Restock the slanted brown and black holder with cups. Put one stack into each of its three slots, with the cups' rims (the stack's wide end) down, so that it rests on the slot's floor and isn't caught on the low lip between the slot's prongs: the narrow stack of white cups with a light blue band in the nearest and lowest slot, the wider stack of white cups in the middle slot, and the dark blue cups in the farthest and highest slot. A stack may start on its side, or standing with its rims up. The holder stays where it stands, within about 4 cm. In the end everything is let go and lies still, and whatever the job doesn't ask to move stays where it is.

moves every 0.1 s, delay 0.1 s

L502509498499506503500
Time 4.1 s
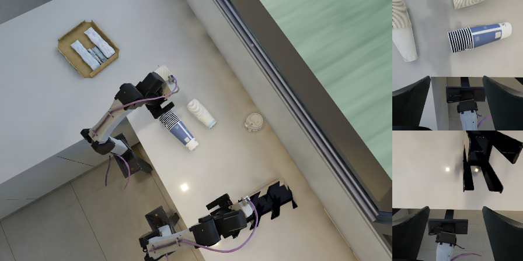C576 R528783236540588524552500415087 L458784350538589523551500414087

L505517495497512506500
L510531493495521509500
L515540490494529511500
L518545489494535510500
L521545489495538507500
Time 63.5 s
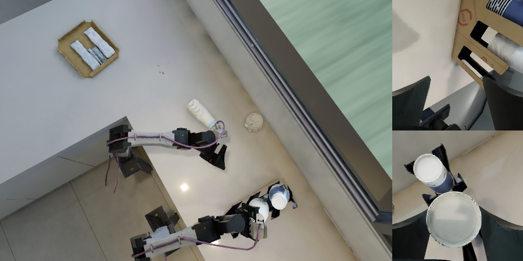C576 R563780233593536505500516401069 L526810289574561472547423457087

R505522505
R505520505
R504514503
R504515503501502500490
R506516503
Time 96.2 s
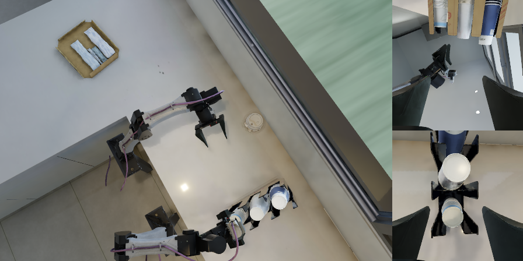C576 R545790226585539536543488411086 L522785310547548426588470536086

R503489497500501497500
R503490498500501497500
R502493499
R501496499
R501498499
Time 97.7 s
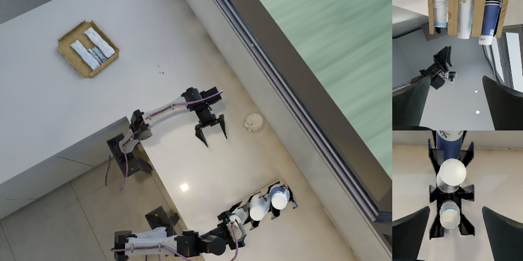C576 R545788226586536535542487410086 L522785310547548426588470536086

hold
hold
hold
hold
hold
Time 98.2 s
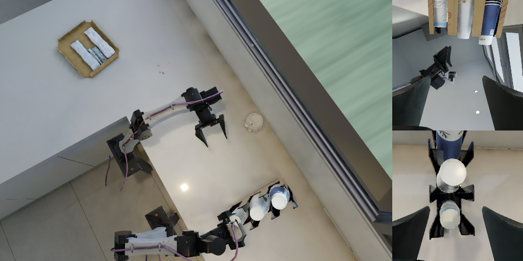C576 R545788226586536535542487410086 L522785310547548426588470536086

done
